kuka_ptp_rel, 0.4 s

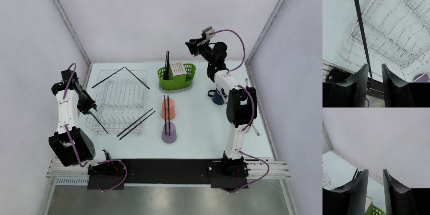R joints 9 118 93 38 -30 6, 588 -119 321, 75 63 19, 64 -77 2, 23. L joints 20 79 75 -69 2 -20, 249 380 182, 28 7 -96, 62 -78 12, 22. Camera -188 7 960, 50 3 -86, 1 -100 -2

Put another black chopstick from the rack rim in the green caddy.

R: GRIP(23.6)
L: PTP_REL {A1 0.06, A2 1.87, A3 0.06, A4 -0.05, A5 0.00, A6 0.15}
L: GRIP(23.1)
